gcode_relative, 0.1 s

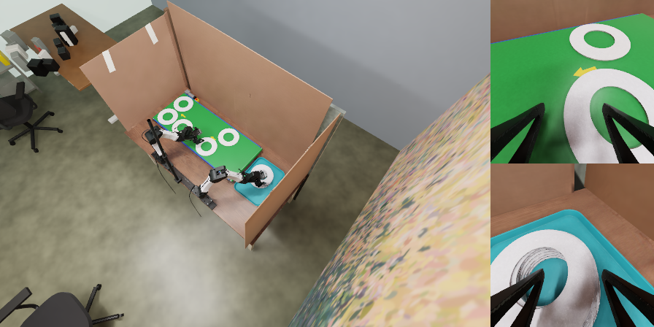R 447 -553 76, 68 -38 -62, -49 -87 -1, 80. L 383 140 104, 74 -29 -61, -36 -93 1, 80. Camera -278 -984 2001, 34 30 -89, 66 -75 0

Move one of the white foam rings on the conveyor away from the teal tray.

T1 G91 G1 X-0.5 Y-0.8 Z-5.0 A0.1 B0.2 C-0.2 S80.0
T2 G91 G1 X0.3 Y-0.6 Z-4.3 A0.1 B-0.1 C0.1 S80.9
